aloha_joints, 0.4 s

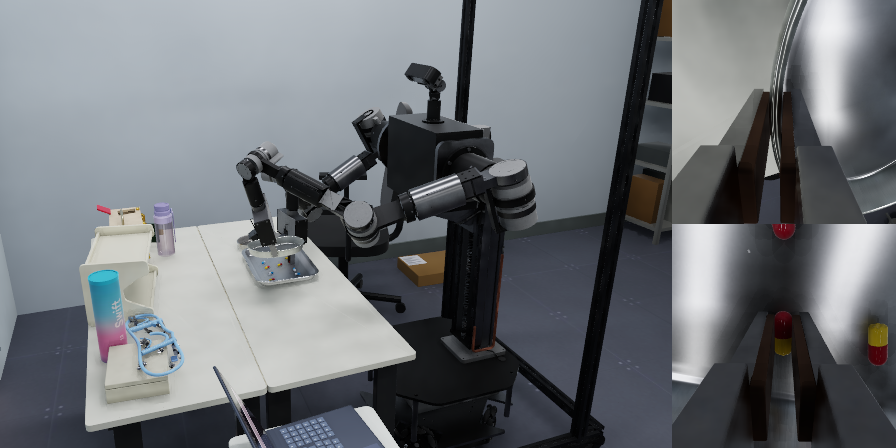R joints 151 -95 -125 -80 35 128 36, 448 -136 15, 5 1 -100, 19 -98 0, 7. L joints -160 -105 140 -50 -66 107 -47, 560 85 147, -28 -21 -94, -14 -96 25, 5. Camera 945 1677 829, -32 -88 -34, -94 34 0
[-2.795, -1.836, 2.447, -0.871, -1.148, 1.874, -0.813, 0.06, 2.632, -1.662, -2.175, -1.397, 0.606, 2.230, 0.637, 0.09]

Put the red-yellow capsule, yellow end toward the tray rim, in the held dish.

[-2.795, -1.836, 2.447, -0.871, -1.148, 1.874, -0.813, 0.00, 2.719, -1.704, -2.122, -1.422, 0.609, 2.269, 0.670, 0.07]
